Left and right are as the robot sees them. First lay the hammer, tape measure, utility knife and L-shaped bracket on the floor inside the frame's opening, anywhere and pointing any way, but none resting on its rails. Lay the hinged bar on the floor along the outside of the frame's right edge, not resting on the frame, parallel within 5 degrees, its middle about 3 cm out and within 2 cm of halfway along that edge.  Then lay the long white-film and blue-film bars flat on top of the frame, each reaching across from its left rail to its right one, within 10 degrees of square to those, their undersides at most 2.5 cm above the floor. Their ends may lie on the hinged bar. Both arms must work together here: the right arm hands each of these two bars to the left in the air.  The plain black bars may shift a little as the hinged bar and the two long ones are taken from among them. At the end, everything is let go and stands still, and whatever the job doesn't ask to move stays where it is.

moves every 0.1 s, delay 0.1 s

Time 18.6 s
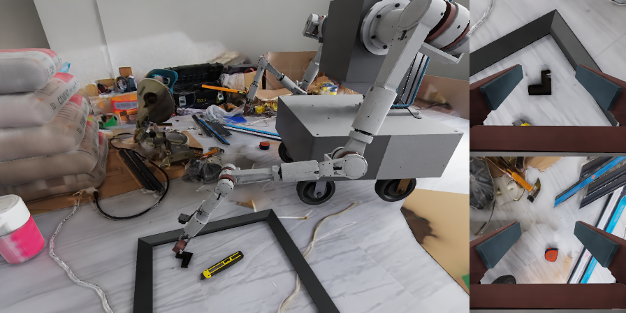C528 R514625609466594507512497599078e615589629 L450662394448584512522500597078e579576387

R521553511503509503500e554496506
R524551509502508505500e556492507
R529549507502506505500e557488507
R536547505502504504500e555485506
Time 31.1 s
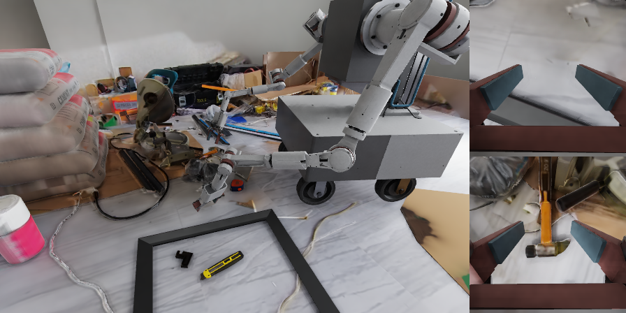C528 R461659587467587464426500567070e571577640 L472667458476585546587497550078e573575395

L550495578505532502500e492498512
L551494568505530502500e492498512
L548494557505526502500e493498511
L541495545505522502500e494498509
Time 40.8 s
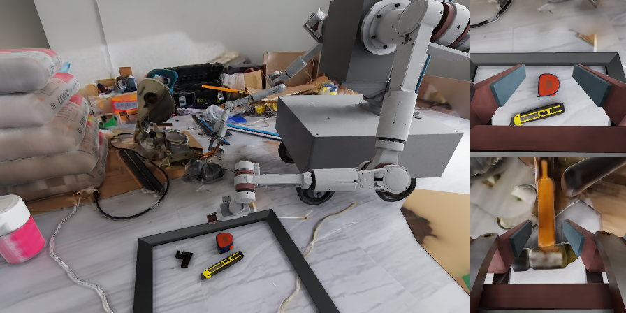C528 R461675586466587464427500568039e570579633 L490647407480579558595501531072e593573368

R500500500500500500460
R500500500500500500472
R500500500500500500472
R500500500500500500472
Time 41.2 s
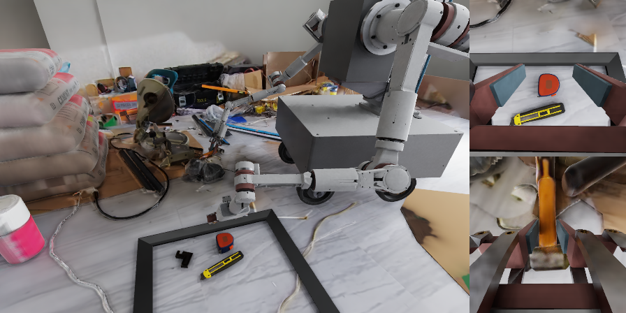C528 R461675586466587464427500568028e571579634 L490647407480579558595501531072e593573368

R500487500
R500474500
R499459500
R499448501
R498445501
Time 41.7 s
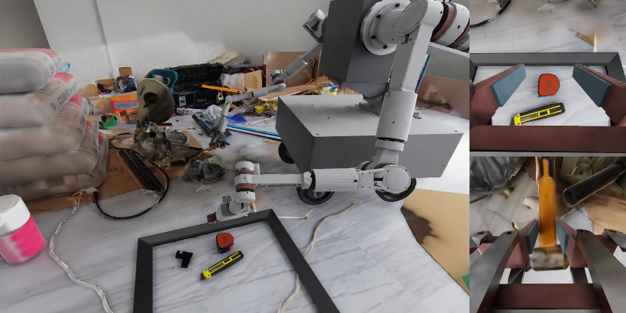C528 R462660585468587464426501568028e572577639 L490647407480579558595501531072e593573368

R498445501
R497445501
R497444501
R497445501
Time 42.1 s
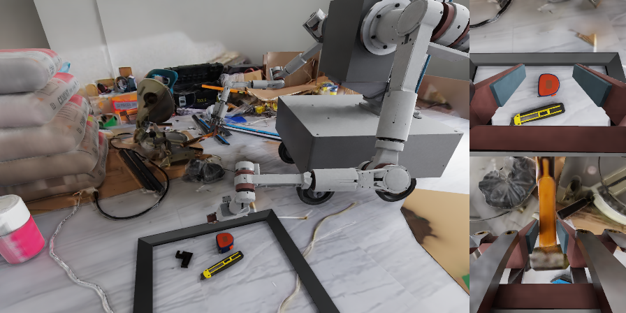C528 R462634585468587464426501568028e569572646 L490647407480579558595501531072e593573368

R497445500
R498455500
R497465500
R498482501
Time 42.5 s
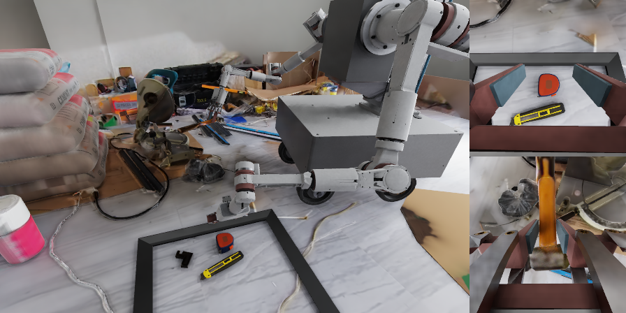C528 R462618585467587464426500568028e566569649 L490647407480579558595501531072e593573368

R498494500
hold
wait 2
R512518479501494500490e504507494
R547561427502481499490e514523476
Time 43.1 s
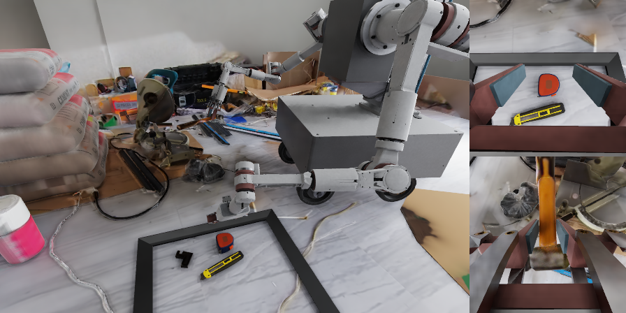C528 R462618584467587464425499566028e567571646 L490647407480579558595501531072e593573368

R594598373501468498490e528538457
R571566414500479498490e521526471
R588557410498478499490e525524469
R615560383496470502490e533528458
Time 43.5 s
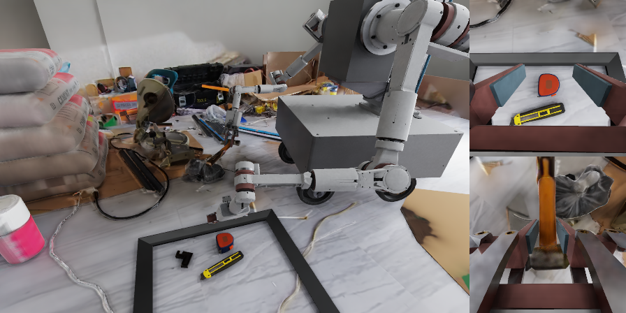C528 R492649542480587455406496534028e576581635 L490647407480579558595501531072e593573368

R585536425497480498490e521518472
R543513462497491499490e511508485
R520506480499495501490e506504492
R510502493
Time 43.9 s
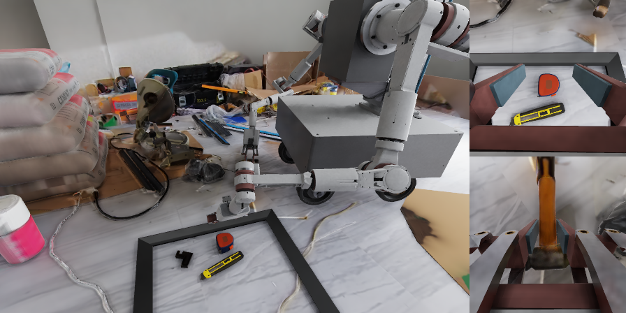C528 R524661516495586449401501511028e583587626 L490647407480579558595501531072e593573368

R500499499
hold
hold
hold
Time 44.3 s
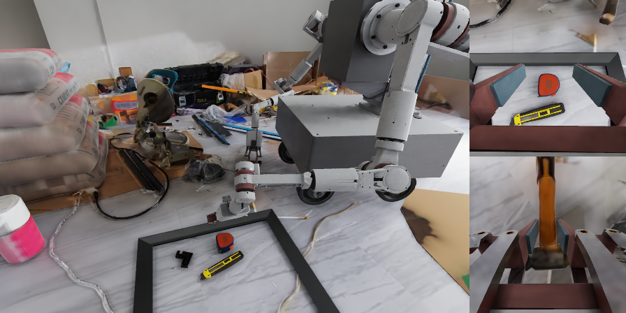C528 R523662517494586449401500511028e584587626 L490647407480579558595501531072e593573368

R500505500
R499511500
R500511500
R501511500
R501514500
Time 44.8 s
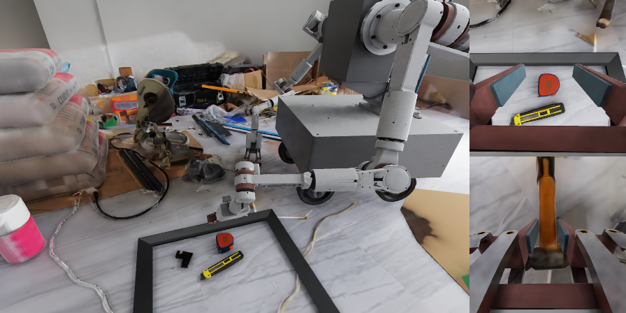C528 R523666517494586449401500511028e584587625 L490647407480579558595501531072e593573368

R501515500
R501514500
R501512500
R500512500
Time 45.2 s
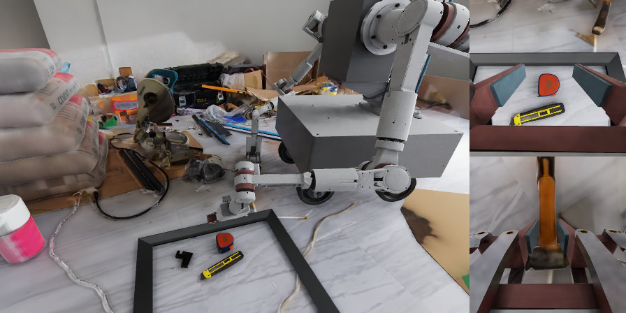C528 R523673517494586449401500511028e585588623 L490647407480579558595501531072e593573368

R500513500
R501511500
R501505500500501499516
R501501501500501499516
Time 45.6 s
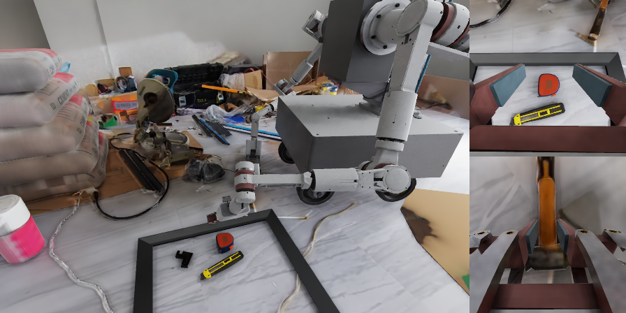C528 R522675517494586449401500512034e585588622 L490647407480579558595501531072e593573368

R500501501500500500514
hold
hold
hold
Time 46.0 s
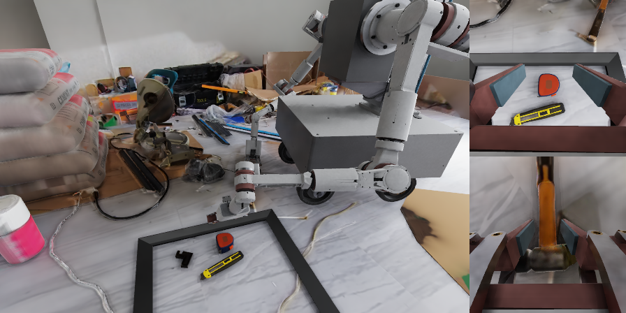C528 R523674516494586449401500512042e585588623 L490647407480579558595501531072e593573368

hold
R500491500
R501481500
R500471500500500500509
R499463501500500500509
R498468500500500501512
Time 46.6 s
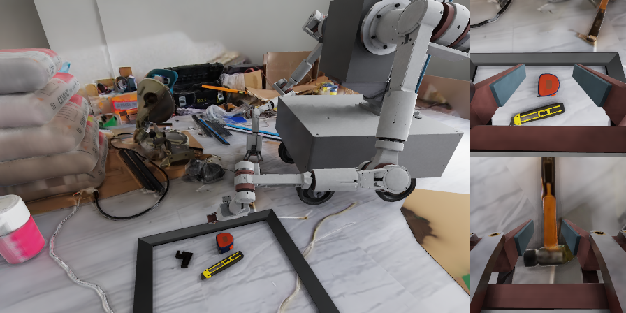C528 R523663516495585448401501511049e584587624 L490647407480579558595501531072e593573368

R498476499500500501508
R499487500500500500505
R499497500
hold
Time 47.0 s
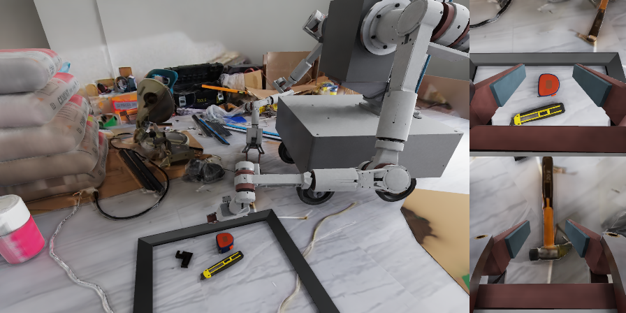C528 R523657515494585448401500511056e583587626 L490647407480579558595501531072e593573368

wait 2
R496500503500502500500e500500500
R486503511501506499500e498499501
R473506521503511498500e495498501
R460507532504516497500e493497500
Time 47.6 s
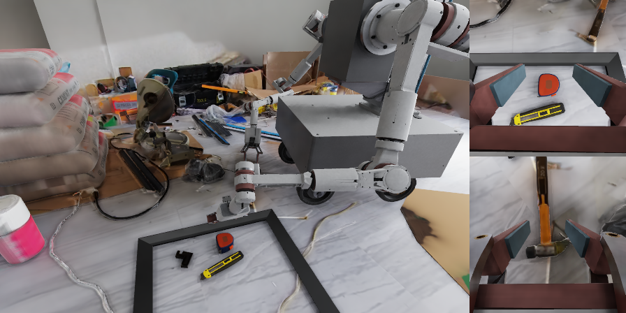C528 R517658520491587451402501521056e582586626 L490647407480579558595501531072e593573368

R450507543505521496500e491496501
R444507553505526495500e489495502
R440507562505529495500e488494503
R440506571505532495500e487493503
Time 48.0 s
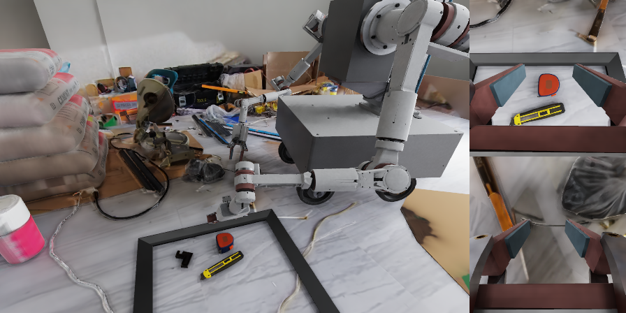C528 R493662542481591464417505556056e577584627 L490647407480579558595501531072e593573368

R442504578504535494500e486493504
R446503584503538494500e485492504
R454502587502539494500e485491505
R462501588502540494500e485490505
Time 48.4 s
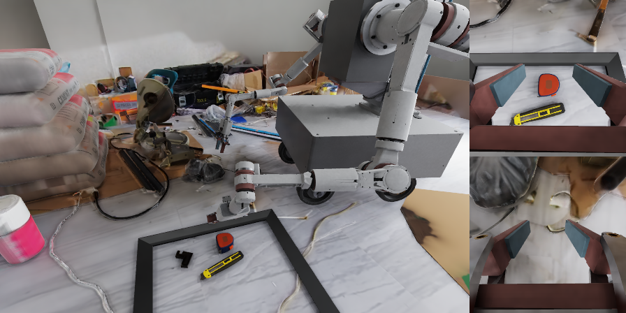C528 R469664578474595482462508592056e571581628 L490647407480579558595501531072e593573368

R470501586501540494500e484490504
R479501582499539494500e485489504
R488502577499539494500e485489504
R495502570499537494500e485489504
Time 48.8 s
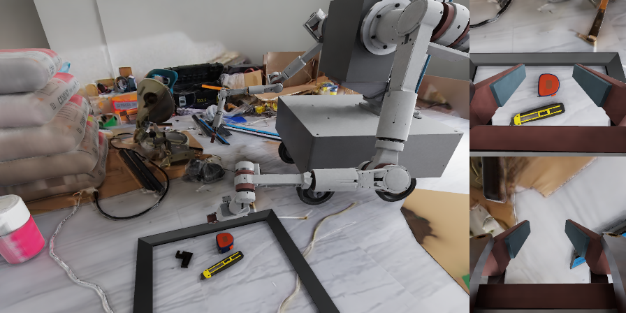C528 R460665615478597498524508597056e564576630 L490647407480579558595501531072e593573368

R501502561498534494500e486489504
R505503553498532494500e487490504
R508503543498529495500e489490504
R509503534498525496500e492492504
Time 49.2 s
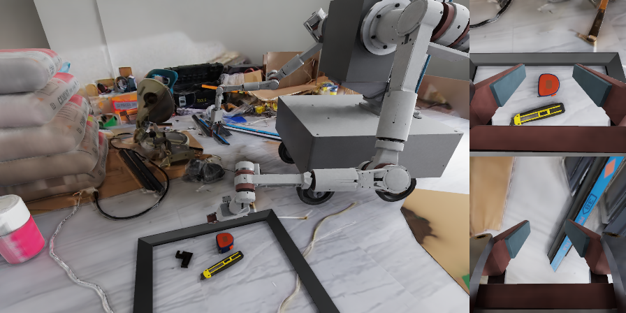C528 R462666638487599504568506573056e559572631 L490647407480579558595501531072e593573368

R509503527498520496500e493493503
R508502519498516497500e494494503
R506501513499512498500e496496502
R504501507499506498500e497497501
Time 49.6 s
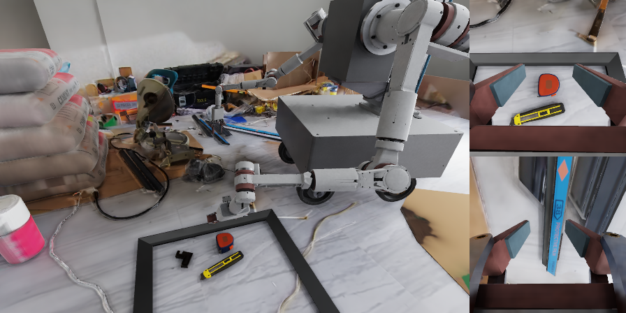C528 R465668648493600504585503553056e556570632 L490647407480579558595501531072e593573368

R501500502e499499501
hold
hold
hold
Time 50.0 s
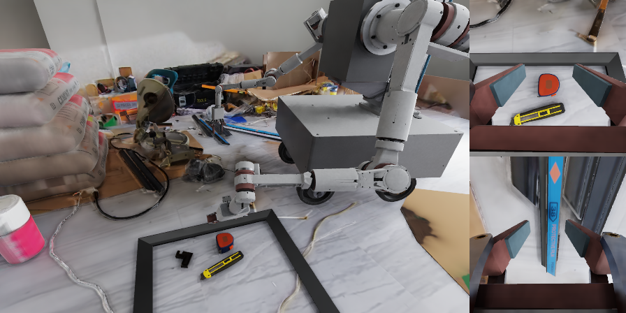C528 R466668648494600504586503551056e555569633 L490647407480579558595501531072e592574368

hold
L500503505e498500502
L501508522500502499500e495502506
L503515544500504497500e490503512
L506520565501506497500e487505518
L511523581501508498500e486507523
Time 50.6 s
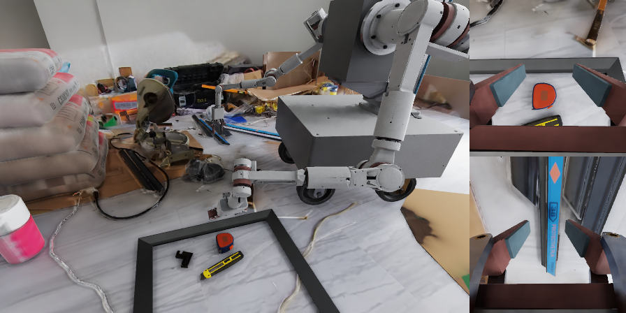C528 R466668648494600504586503551056e555569633 L491652424485579560596499527072e589575373

L516523593501509498500e484507527
L522520601501511498500e482506530
L528516605501512499500e481505532
L534512605501512500500e483504533
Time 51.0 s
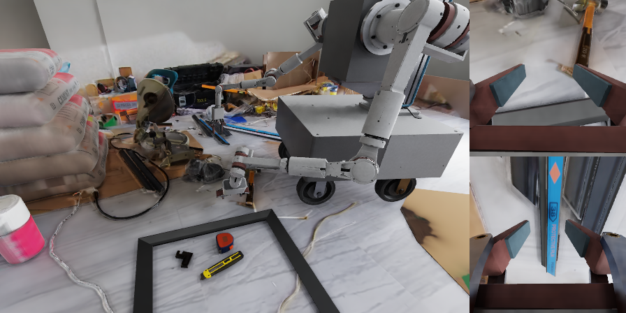C528 R466668649494600504586503551056e555569633 L499661466496578562599496512072e582577385

L539508599501512501500e484503533
L539503590502511502500e486501531
L537500578502510503500e488500528
L533499563502509503500e490499524
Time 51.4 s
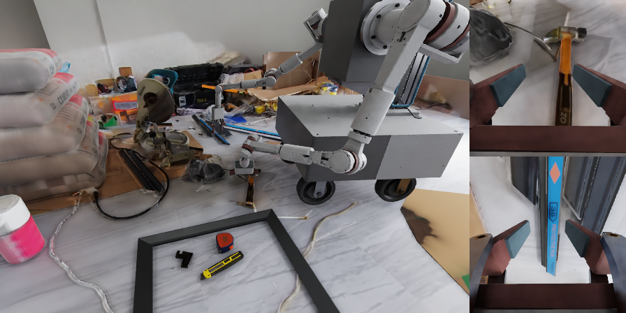C528 R466668649494600504586503551056e555569633 L515663506503577564600499497072e576578397

L528499545501507501500e492499519
L517499525500504501500e495499511
L506499510e498500504
L501500502
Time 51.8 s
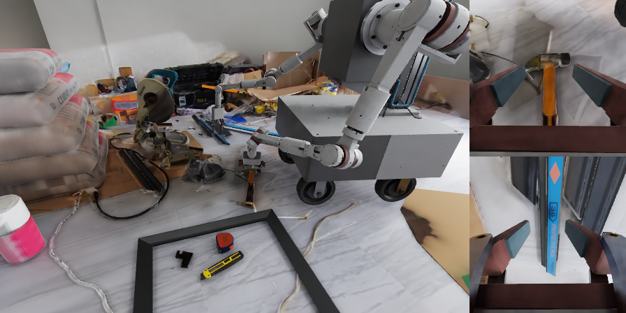C528 R466668649494600504586503551056e555569633 L523663519506576564599500490072e573578403

hold
hold
hold
L500505501500500500479
L501511502500500499479
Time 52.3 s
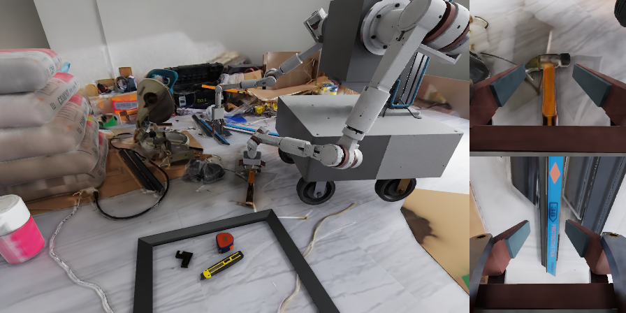C528 R466668649494600504586503551056e555569633 L522664518506577564599500490065e574579404

L501514502500500499486e514510517
L500514502e518513520
L500507503
L501507502
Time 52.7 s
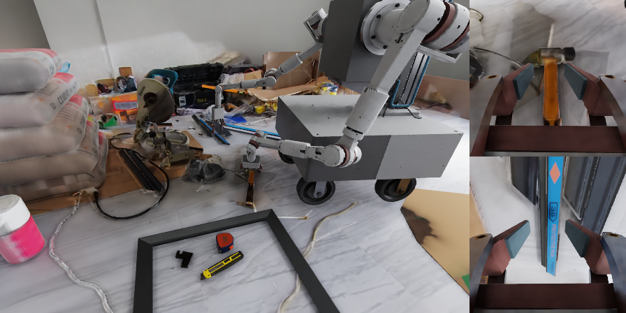C528 R466668649494600504586503551056e555569633 L522668519507576564600500490049e577581409

Re502502500 L501506501e499500502
L501508500
Re502502500 L500507499e495497500
L500508500
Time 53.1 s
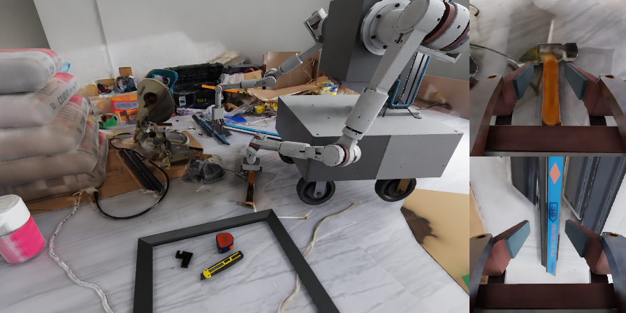C528 R465668649494600504586503551056e555569633 L522672519507576564600500490049e577581410

Re502502500 L500507499e495497500
L500507500
L500507499
L500502500500501500460
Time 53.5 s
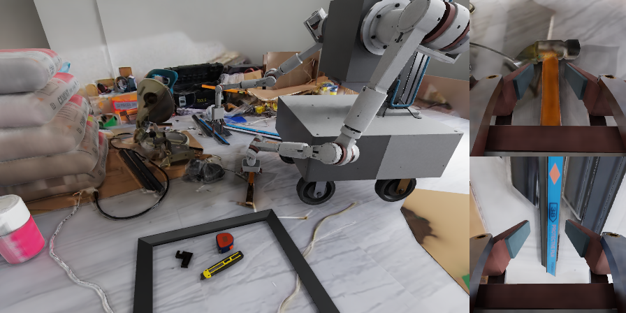C528 R465668649494600504586503551056e555569633 L522675519507577564600500490049e575580411

L500500500500501500460
L500500501500500500462
L500500501500500500473
L500500500500500500473
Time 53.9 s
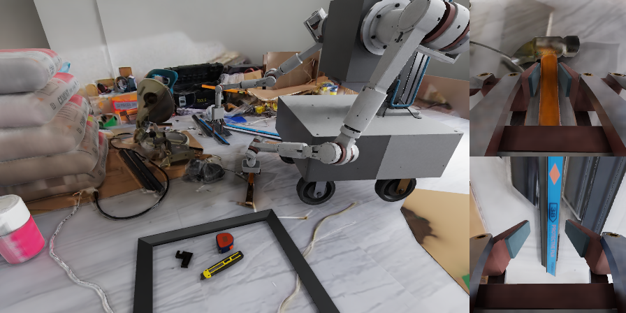C528 R465668649494600504586503551056e555569633 L523675519507576564599500489028e575580411

L500500500501500500473
L500489500
L500479500
L500466500e512506493
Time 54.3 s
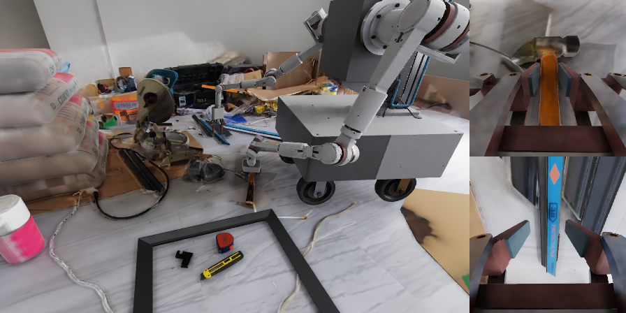C528 R465668649494600504586503551056e555569633 L523672518508577564599499489028e576580409

L499455500e514507494
L500452502
L500452501
L499452500
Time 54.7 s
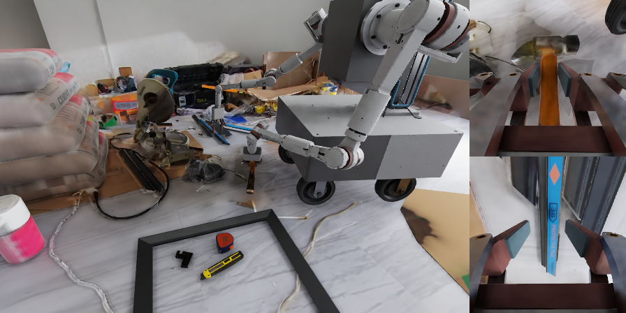C528 R465668649494600504586503551056e555569633 L523652518508577563599499489028e578581406

L498452500e503501501
L498462501e505504506
L500471502
L501485501
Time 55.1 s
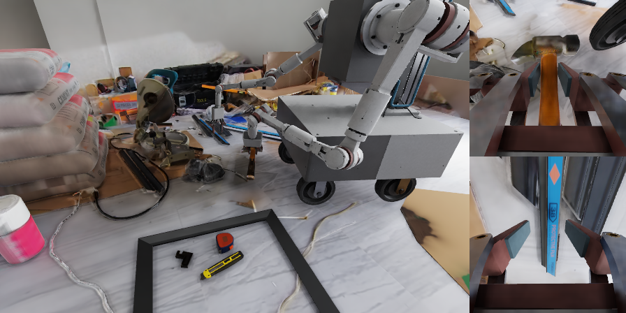C528 R465668649494600504586503551056e555569633 L523635518508577563599499489029e578581405

L499496501
hold
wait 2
L492503494500497500490e501500498
L471514474499491499490e501499490
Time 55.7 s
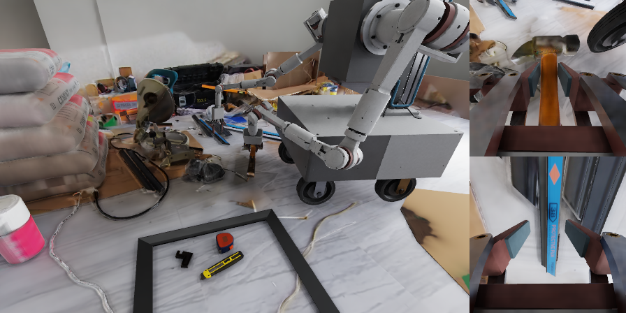C528 R465668649494600504586503551056e555569633 L521634518506577564600500491029e578580403

L445529445498483497490e501497481
L425539415497475496490e502495473
L413543384497469497490e504493467
L412543357497465498490e505492463
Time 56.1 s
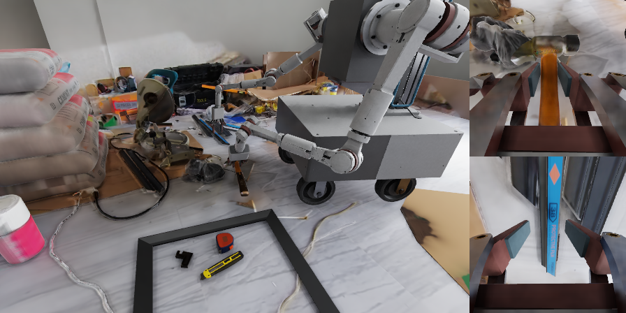C528 R465668649494600504586503551056e555569633 L492649484488578561596495526029e579579395

L453525410498479498490e503495478
L459521400498478499490e504494478
L445524349498466501490e506490469
L467515393497478500490e504493478
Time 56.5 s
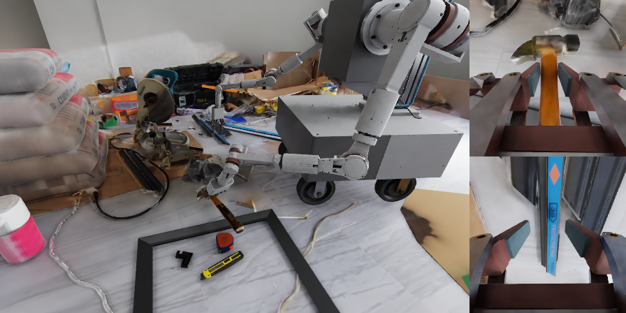C528 R465668649494600504586503551056e555569633 L467661428464580547576496565029e581576384

L481509398499480500490e504493481
L477507362500471503490e507490475
L486505352497470503490e508489474
L498502390498478502490e506492481
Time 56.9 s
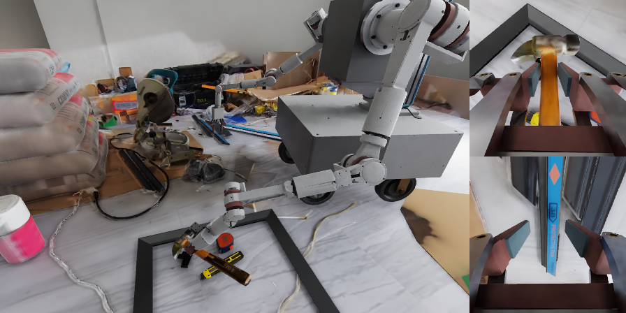C528 R465668649494600504586503551056e555569633 L460665377447580529547499588029e583572374

L501499436500487502490e503495489
L501499477500495501490e501498496
L500499496
hold
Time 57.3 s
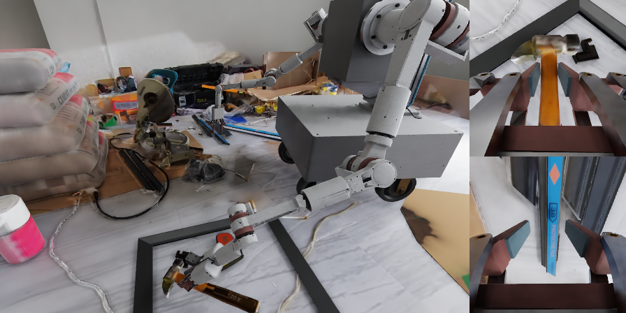C528 R465668649494600504586503551056e555569633 L461665361443579523537500593029e585571370

hold
hold
L499506500
L499512500500500501490
L499513501501500501490
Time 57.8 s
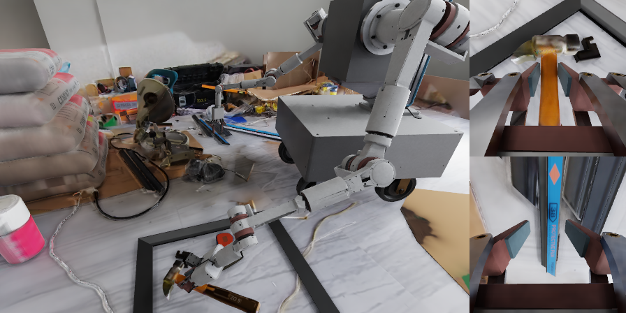C528 R465668649494600504586503551056e555569633 L461667361443579523537500593029e583570371

L499511501501500501490
L499511500
L499512500
L499513500500501501490
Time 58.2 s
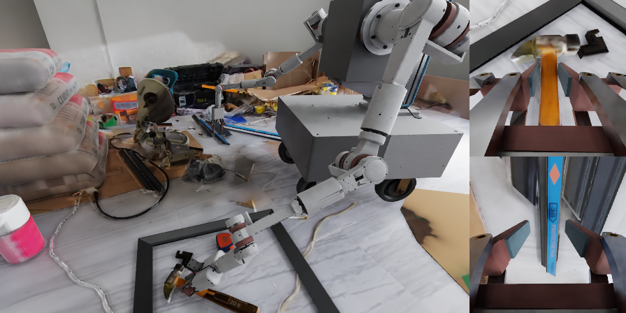C528 R465668649494600504586503551056e555569633 L461674361442578524537500593029e579569373

L499511500
L500505500501499500516
L500501500501500500516
L500501500500500500514
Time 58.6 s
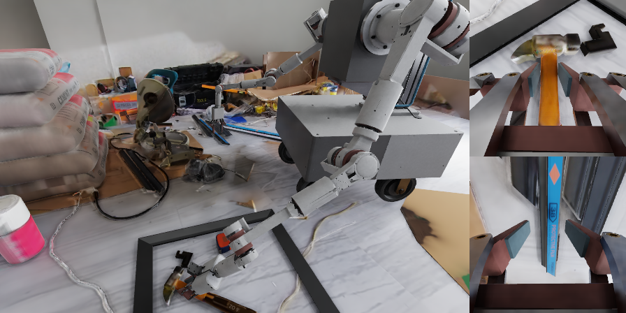C528 R465668649494600504586503551056e555569633 L459674361440576524538500593040e576568374

hold
hold
hold
hold
